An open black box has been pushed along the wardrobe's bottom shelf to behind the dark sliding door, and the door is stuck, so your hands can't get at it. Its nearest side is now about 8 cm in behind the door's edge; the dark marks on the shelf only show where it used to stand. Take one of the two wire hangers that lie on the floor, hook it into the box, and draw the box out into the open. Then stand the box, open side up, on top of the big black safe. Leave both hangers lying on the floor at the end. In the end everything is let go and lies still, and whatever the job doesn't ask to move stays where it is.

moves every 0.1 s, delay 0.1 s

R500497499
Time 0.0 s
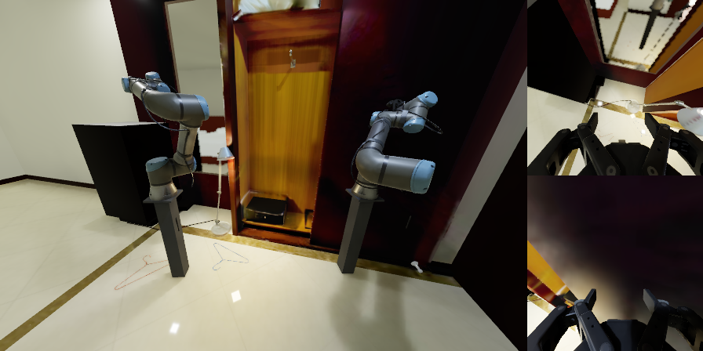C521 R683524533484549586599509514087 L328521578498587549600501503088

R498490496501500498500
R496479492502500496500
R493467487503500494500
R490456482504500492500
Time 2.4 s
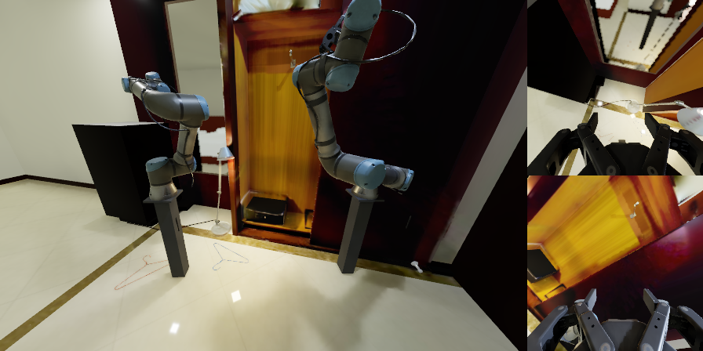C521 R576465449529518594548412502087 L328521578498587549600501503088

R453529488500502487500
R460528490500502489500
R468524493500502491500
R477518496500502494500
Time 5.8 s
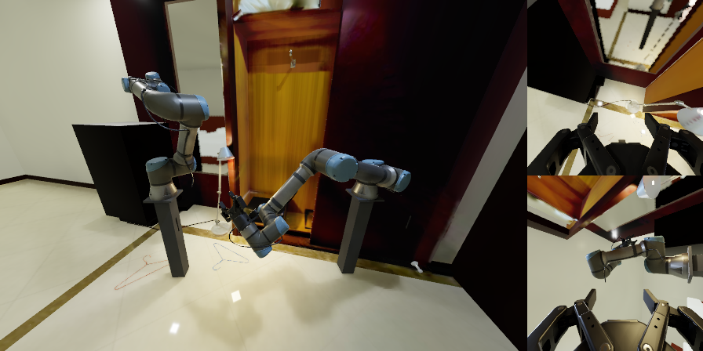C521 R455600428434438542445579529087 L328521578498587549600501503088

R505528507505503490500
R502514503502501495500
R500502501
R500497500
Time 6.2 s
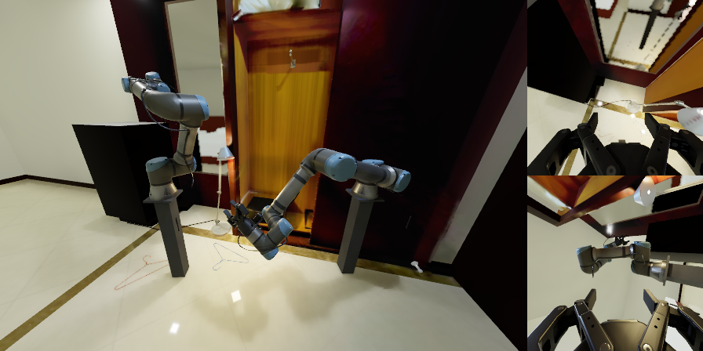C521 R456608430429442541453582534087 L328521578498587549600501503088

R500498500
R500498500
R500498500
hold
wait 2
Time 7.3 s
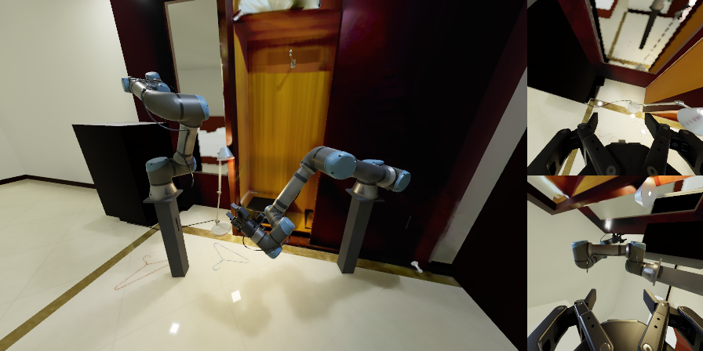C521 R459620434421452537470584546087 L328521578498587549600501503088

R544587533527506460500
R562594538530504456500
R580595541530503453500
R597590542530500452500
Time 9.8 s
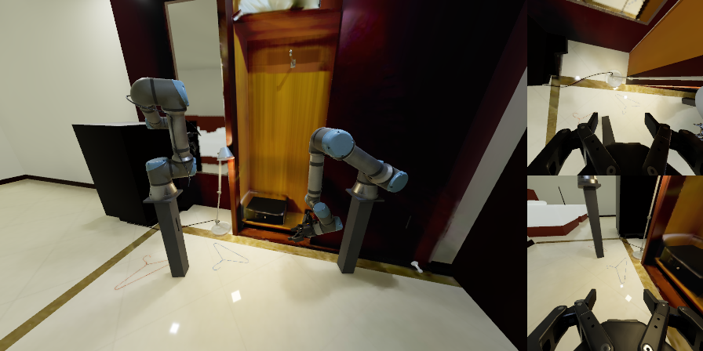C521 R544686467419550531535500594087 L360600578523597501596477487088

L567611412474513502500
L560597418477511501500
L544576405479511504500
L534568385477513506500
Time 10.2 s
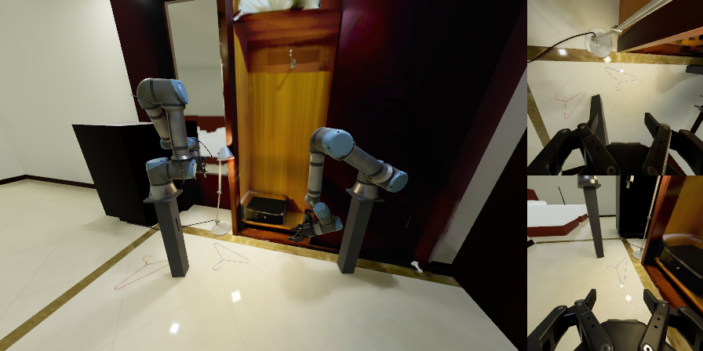C521 R544686467419550531535500594087 L379630553520595474595475481088

L529558396479512506500
L511537406484511507500
L502526408486511508500
L497526391483512509500
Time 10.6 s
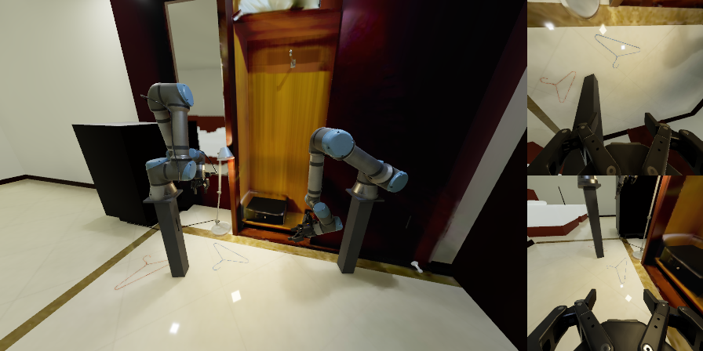C521 R544686467419550531535500594087 L387650511504585447593477471088

L494512434490507506500
L496504471495503503500
L499501493
hold
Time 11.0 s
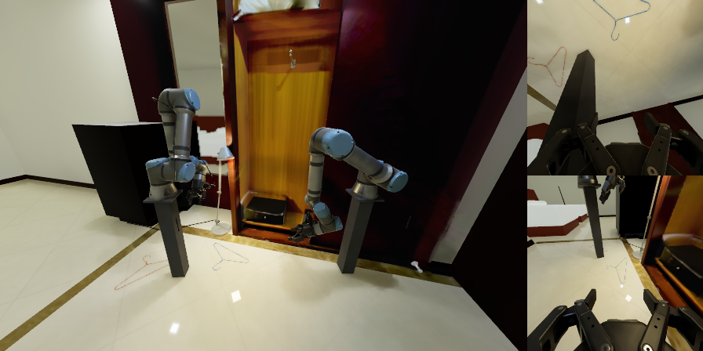C521 R544686467419550531535500594087 L386652494497580440592479467088

hold
hold
L499502501500501500500
L499506502501504501500
L498513504502509503500
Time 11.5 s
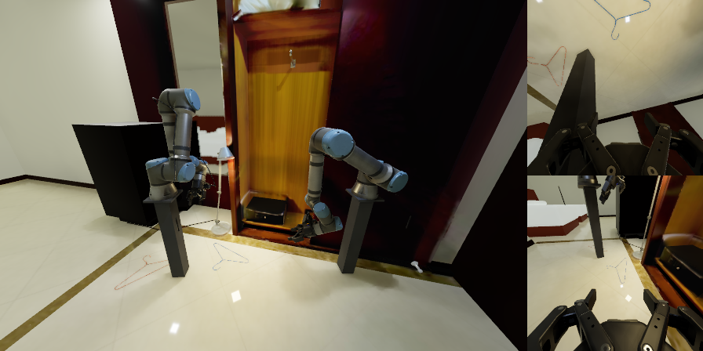C521 R544686467419550531535500594087 L385653494495580440592480466088

L498521506503514505500
L499529507503518506500
L501536507505522507500
L503544505506525508500
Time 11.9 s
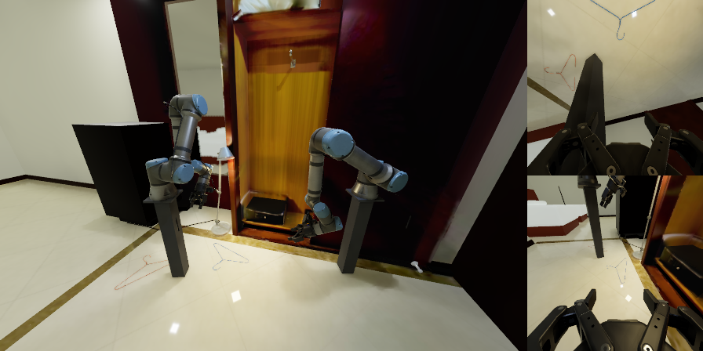C521 R544686467419550531535500594087 L385663497477581446583488446088

L504551503507528508500
L505558500508529508500
L506563495510530507500
L505567490511531506500
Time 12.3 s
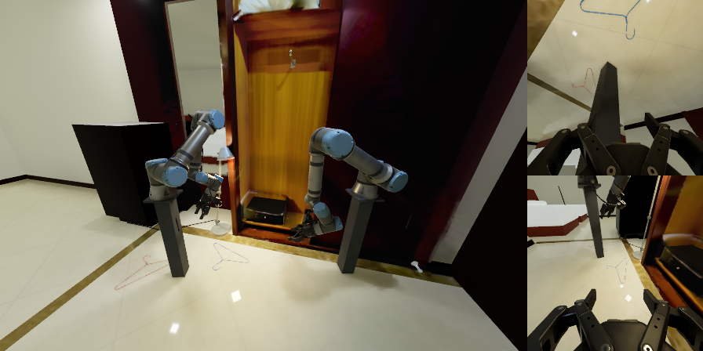C521 R544686467419550531535500594087 L387683497453583468559503419088

L501568486511531505500
L496568483512531504500
L491566481512529503500
L486562480512528501500
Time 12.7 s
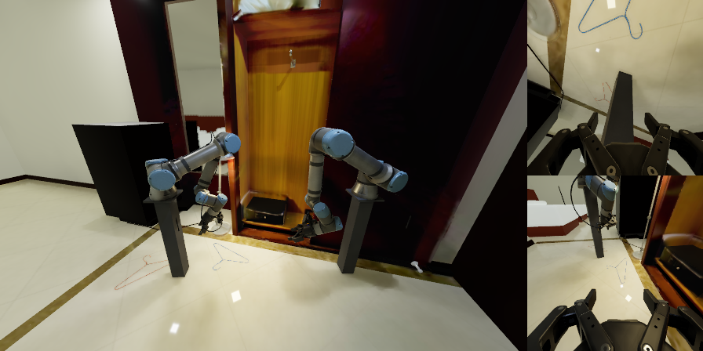C521 R544686467419550531535500594087 L387708492443582502523519404088

L482556482510526500500
L479549484510524500500
L479541488508520500500
L480532492507516499500
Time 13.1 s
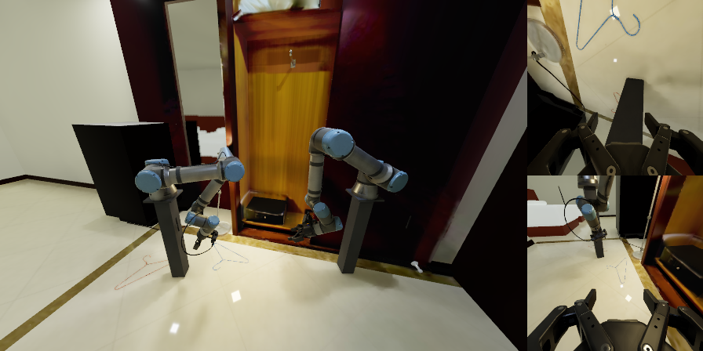C521 R544686467419550531535500594087 L380727486448580530493531405088

L484523495505512499500
L489514497503507499500
L495506499501503500500
hold
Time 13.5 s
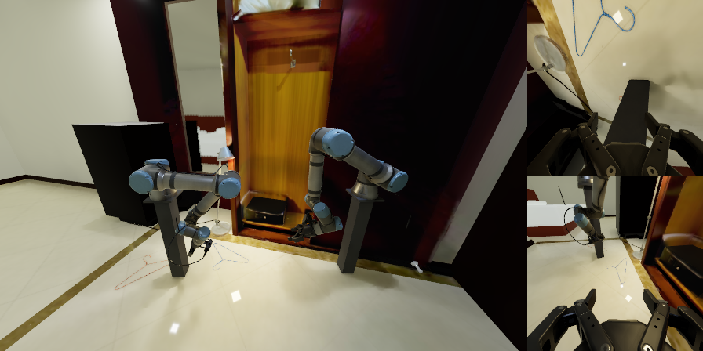C521 R544686467419550531535500594087 L375733484452579539483535408088

hold
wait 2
L504506499499497498500
L515523499497488492500
L531546500495475485500
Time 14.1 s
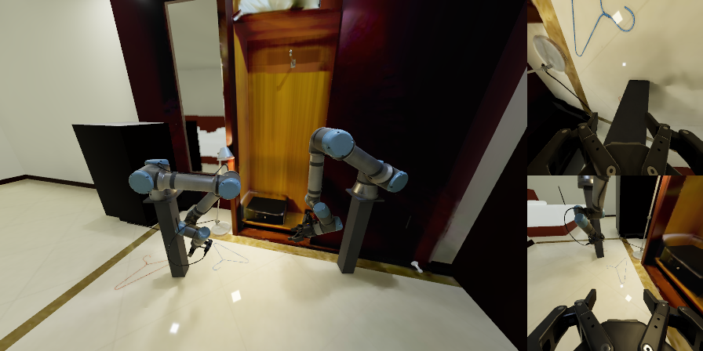C521 R544686467419550531535500594087 L377736484453581536488534407088

L547564505493464478500
L559571515493457473500
L564569528494455470500
L562561541496457471500
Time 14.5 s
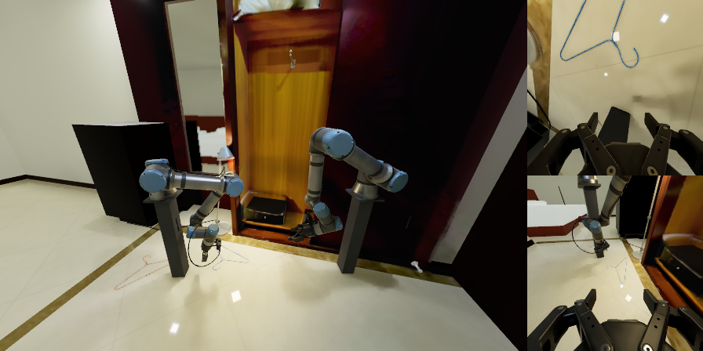C521 R544686467419550531535500594087 L397761489471595508545521413088

L554549547497462473500
L541535545499470478500
L524521531500481486500
L510509514500492494500
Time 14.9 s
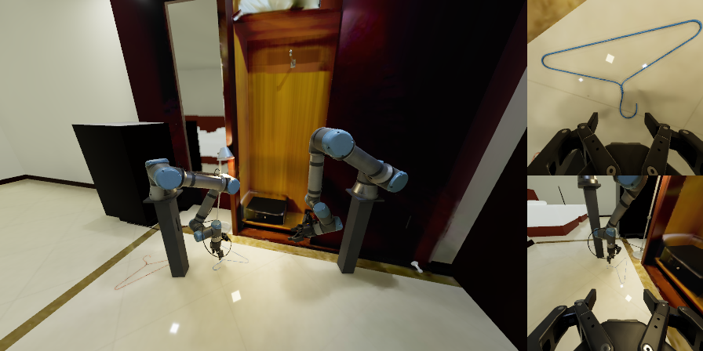C521 R544686467419550531535500594087 L414775505499600500579501438088

L502502503
hold
hold
hold
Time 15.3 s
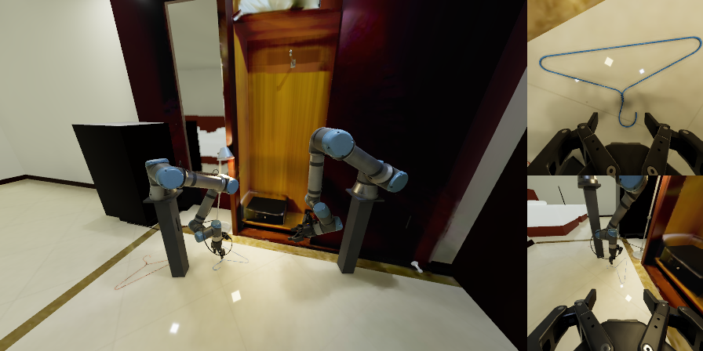C521 R544686467419550531535500594087 L414776506500600500580500439088

hold
L503514501
L510541503500501500500
L513551504500502500500
L508533501
L502509500
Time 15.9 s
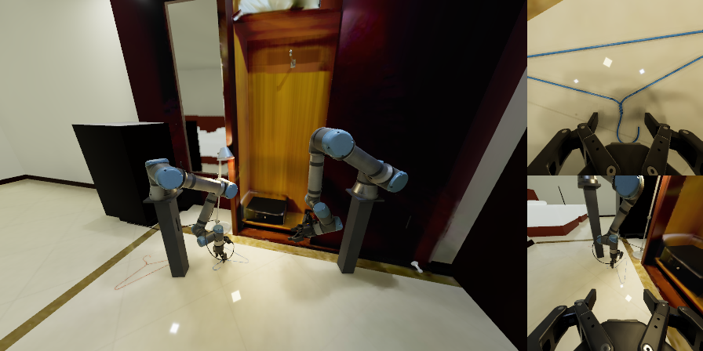C521 R544686467419550531535500594087 L418789507500600500579500438088

hold
hold
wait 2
L500500500500500500460
L500500500500500500460
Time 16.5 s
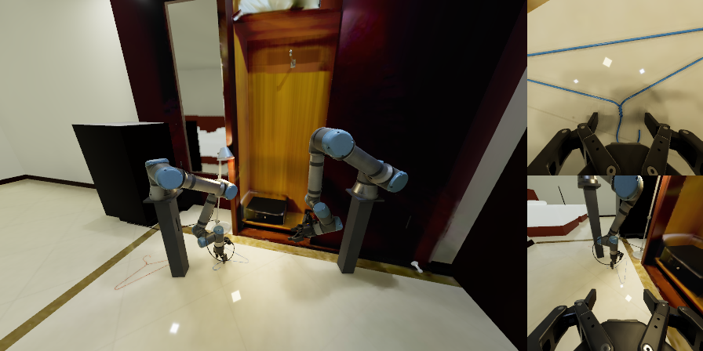C521 R544686467419550531535500594087 L417789507500600500579500438088

L500500500500500500460
L500500500500500500460
L500500500500500500460
L500500500500500500460
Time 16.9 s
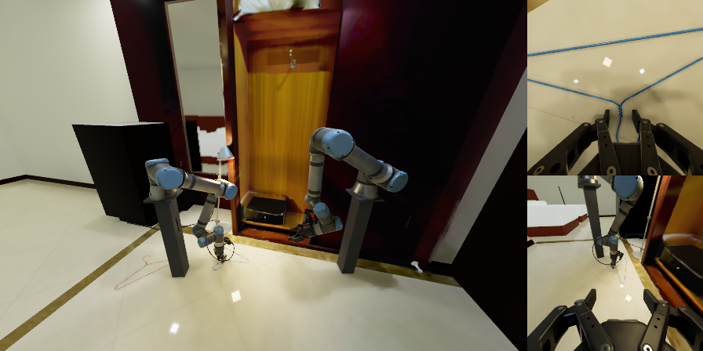C521 R544686467419550531535500594087 L417789507500600500579500438036

L500500500500500500464
L500500500500500500480
L500500500500500500493
hold
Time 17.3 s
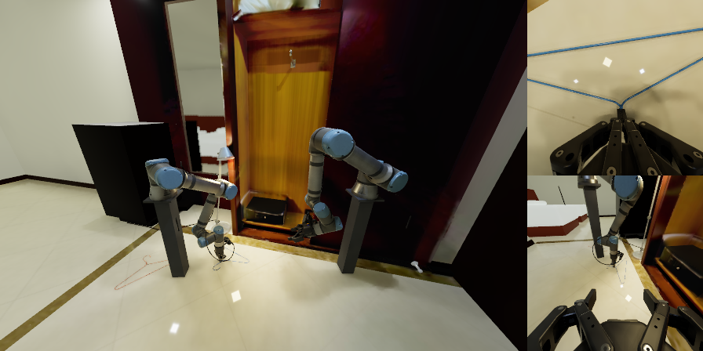C521 R544686467419550531535500594087 L417789507500600500579500438003

hold
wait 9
L500500500500500500540
L500500500500500500540
L500500500500500500540
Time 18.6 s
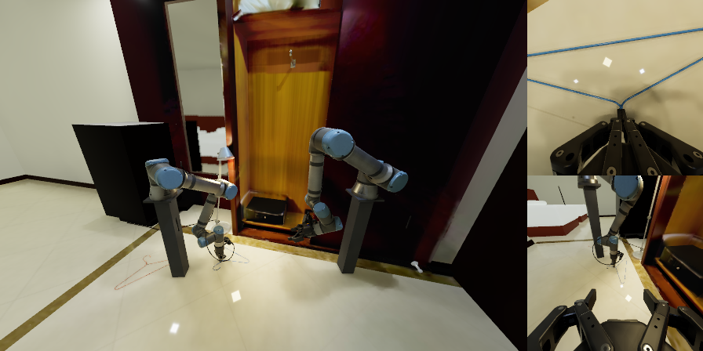C521 R544686467419550531535500594087 L417789507500600500579500438016

L500500500500500500540
L500500500500500500534
L500500500500500500521
L500500500500500500508
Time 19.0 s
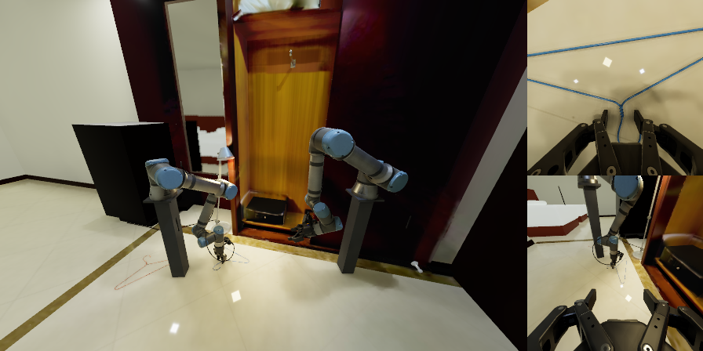C521 R544686467419550531535500594087 L417789507500600500579500438062

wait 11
L501500500
L502501499
L502501498
L502501500
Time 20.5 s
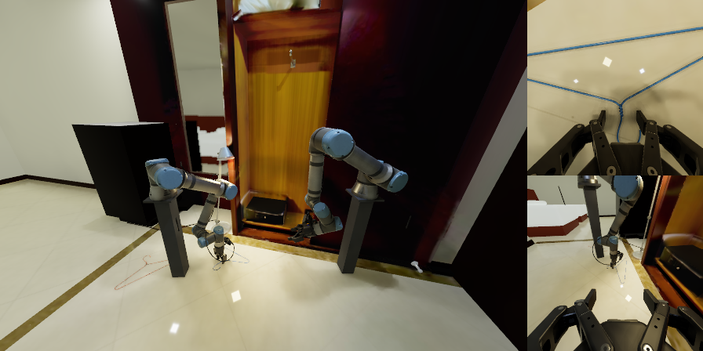C521 R544686467419550531535500594087 L418790507500600500578500438062

hold
hold
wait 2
L500500500500500500460
L500500500500500500460
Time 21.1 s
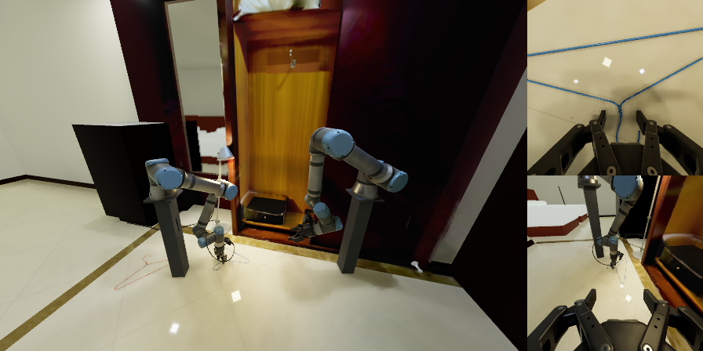C521 R544686467419550531535500594087 L418790507500600500579500438062

L500500500500500500460
L500500500500500500460
L500500500500500500470
L500500500500500500479
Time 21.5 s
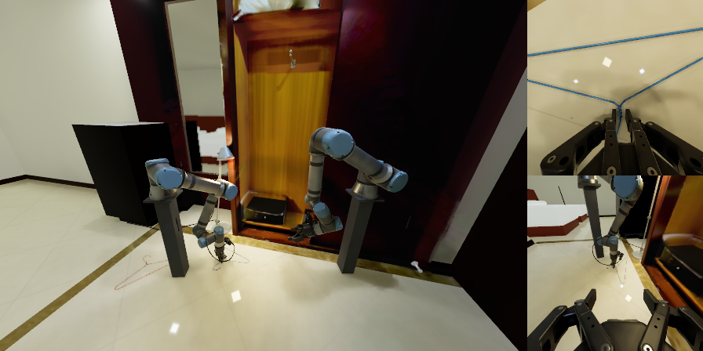C521 R544686467419550531535500594087 L418790507500600500579500438010

L500500500500500500490
hold
hold
hold
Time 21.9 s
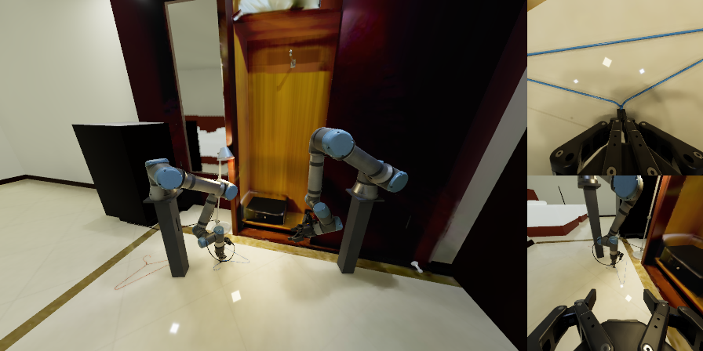C521 R544686467419550531535500594087 L418790507500600500579500438004

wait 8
L500494500
L500488500
L502475496500503500497
L504467493500506500497
L507464483500513500497
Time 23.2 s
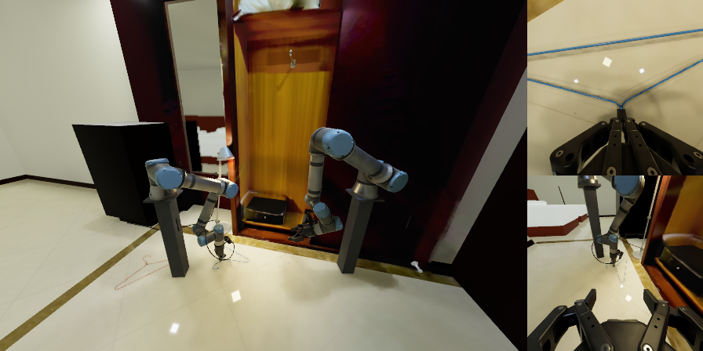C521 R544686467419550531535500594087 L418782505500600499577500436004

L509468477500518500497
L509473469500521500497
L508475467500521499497
L506483473500517499497
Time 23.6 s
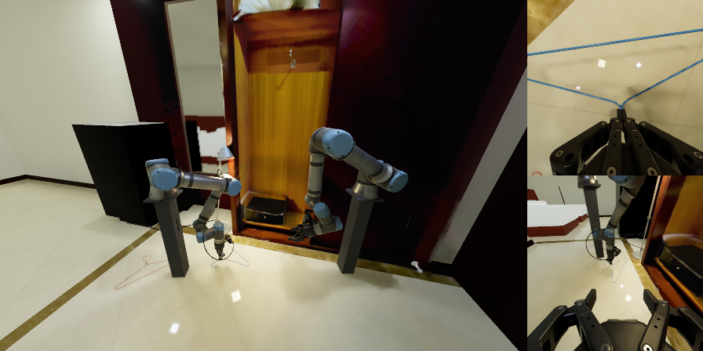C521 R544686467419550531535500594087 L421772495499600499559500419004

L504489481500512500497
L503493487501508500497
L501493488500507500497
L502494489500507500497
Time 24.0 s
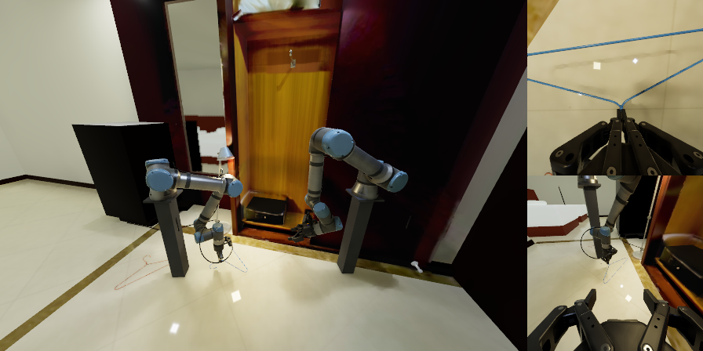C521 R544686467419550531535500594087 L422768489500600500548500412004

L502495491500506500497
L502495491500507500497
L501495492500507500497
L501495493500506500497
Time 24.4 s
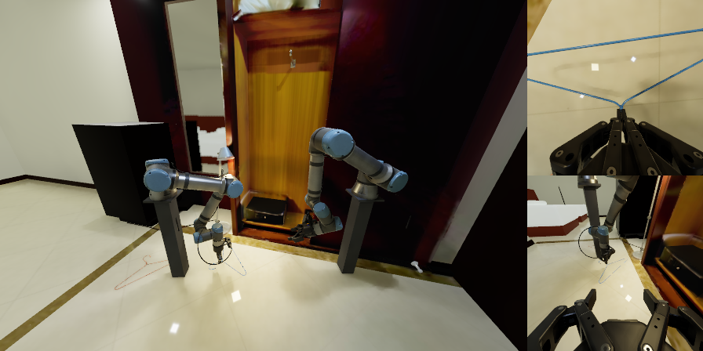C521 R544686467419550531535500594087 L422767485499600499540500409004

L500496493500505500497
L500496494500505500497
L502497495500505499497
L502497496500504499497
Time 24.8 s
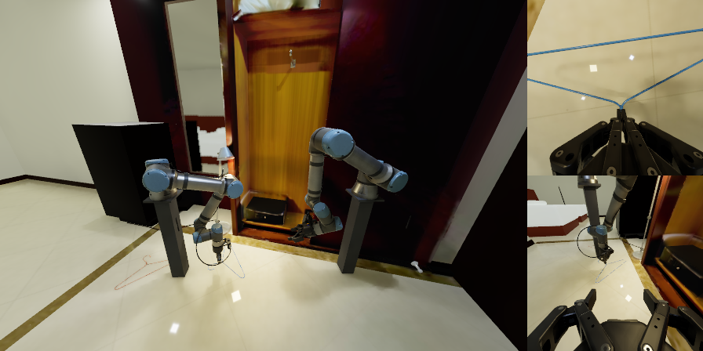C521 R544686467419550531535500594087 L422766483499600499535499406004

L501497496500504500497
L499497495500504500497
L501498497
L501494495500508500497
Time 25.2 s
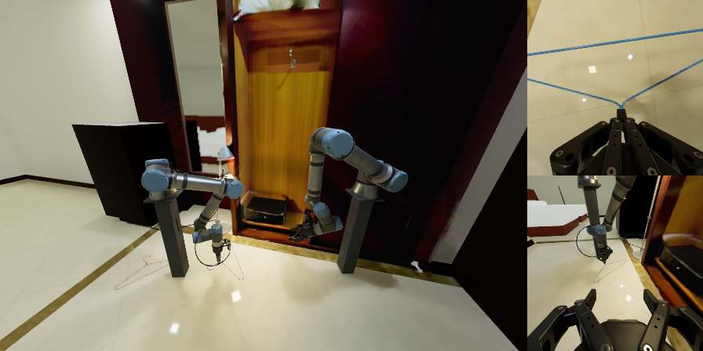C521 R544686467419550531535500594087 L423765482500600499530499405004

L499490491500514500497
L500490493500512500497
L501495498500505500497
hold
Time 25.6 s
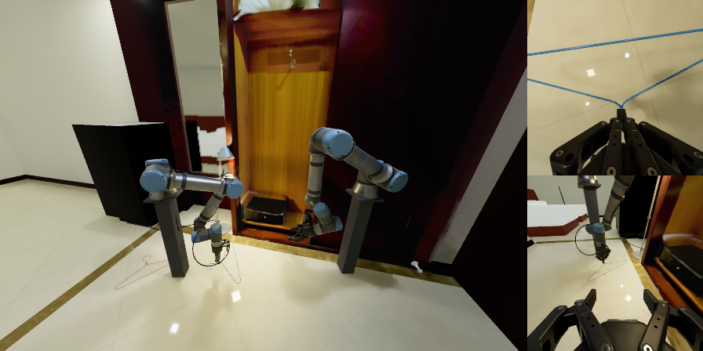C521 R544686467419550531535500594087 L422762479500600499519499402004

hold
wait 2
L501499501500501500497
L505498502500503500497
L510497504500507500497
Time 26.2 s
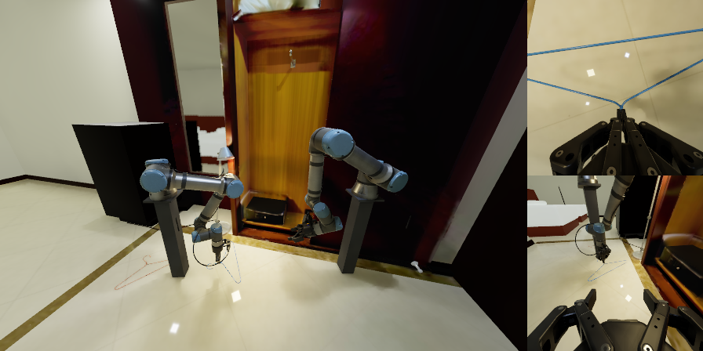C521 R544686467419550531535500594087 L423762480499600499517499402004

L516495506500510499497
L521493508500513499497
L526491509500516499497
L530489511500519500497
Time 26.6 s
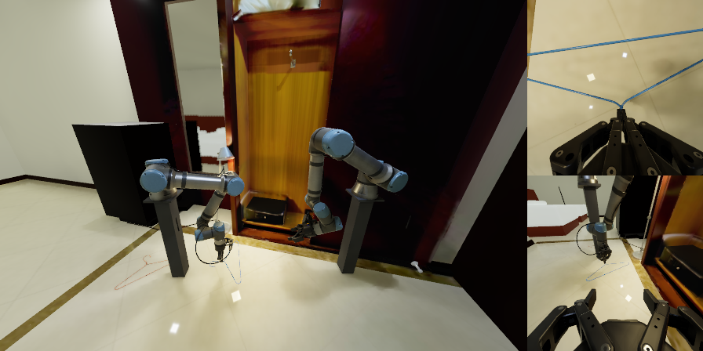C521 R544686467419550531535500594087 L430760482500600499502499400004

L533486512500522500497
L537483514500524499497
L540480514500526499497
L542477515500527499497
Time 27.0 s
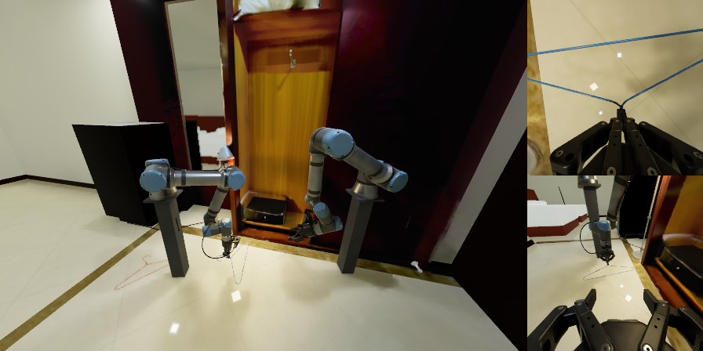C521 R544686467419550531535500594087 L442754487500600499473499404004

L543474515500528500497
L543472515501530499497
L544469515501531499497
L544466514501531499497
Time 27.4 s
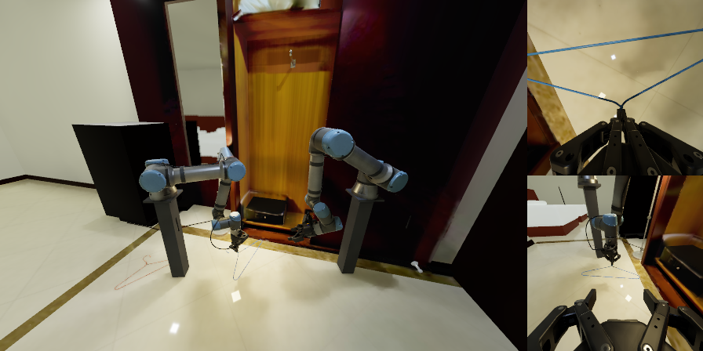C521 R544686467419550531535500594087 L458744493500600499439500421004

L544464514500531500497
L542462513501531500497
L540461513501531500497
L538459511501530500497
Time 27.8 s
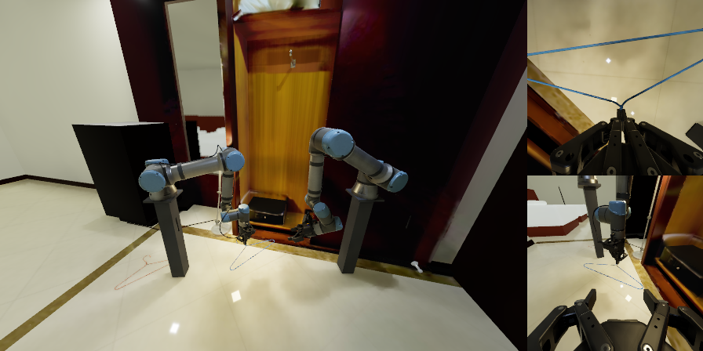C521 R544686467419550531535500594087 L473730498500600500413500450004

L536459511500530500497
L534458509501528500497
L531460508501527500497
L528461507501525500497
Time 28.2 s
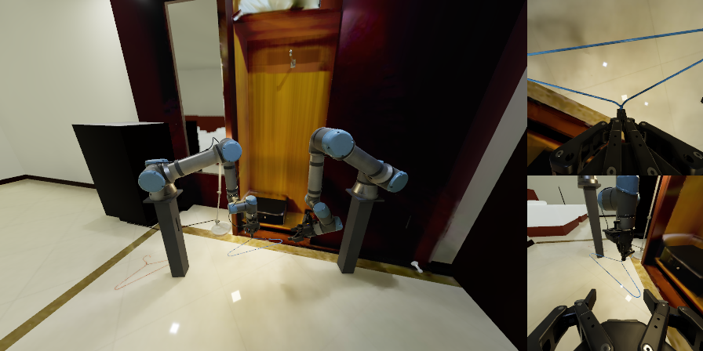C521 R544686467419550531535500594087 L485715502500600501401500485004

L525463507501524500497
L522466505501521500497
L518469504501518500497
L515474503500515500497
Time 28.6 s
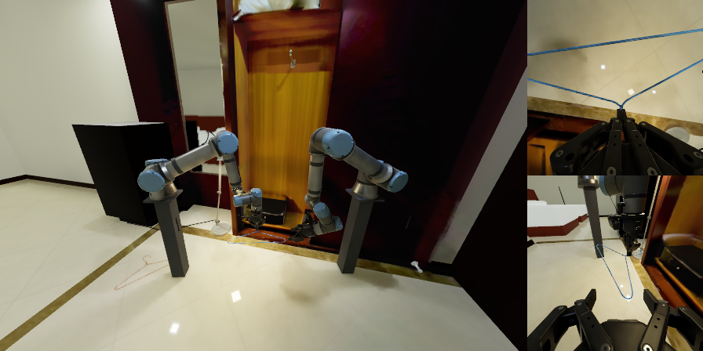C521 R544686467419550531535500594087 L493703504500600502401500512004

L512478502500513500497
L510484501500510500497
L506490501500506500497
L503496500
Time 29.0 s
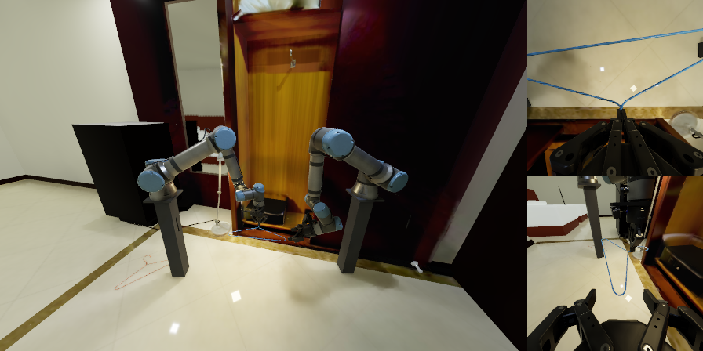C521 R544686467419550531535500594087 L497696505500600502403500526004

hold
hold
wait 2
R482512506
R450535517501500501500
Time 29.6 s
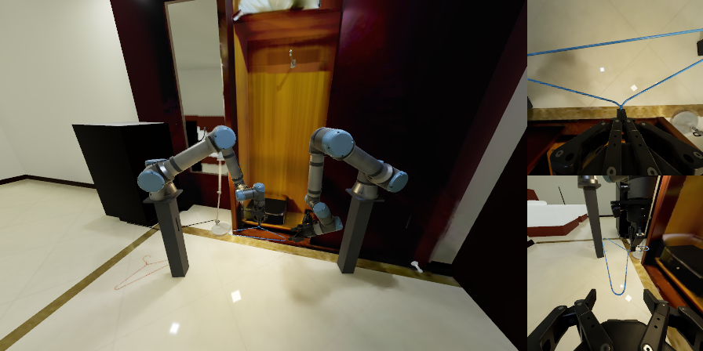C521 R543687467419550530535500594087 L497696505500600502403500526004

R438545524502499501500
R461530517
R490509506
hold
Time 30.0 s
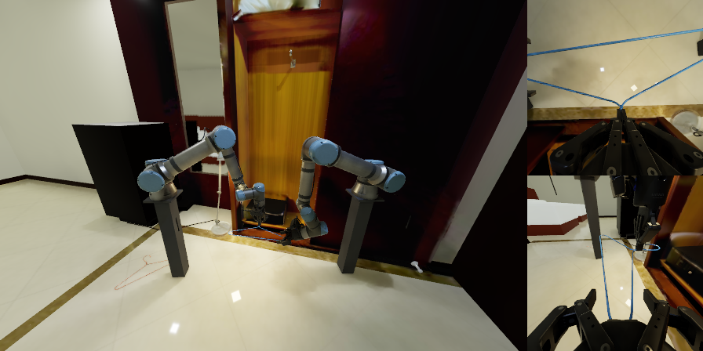C521 R527698473418549530534499594087 L497696505500600502403500526004

hold
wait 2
R500500500500501500460
R500500500500501500460
R499500500500500500460
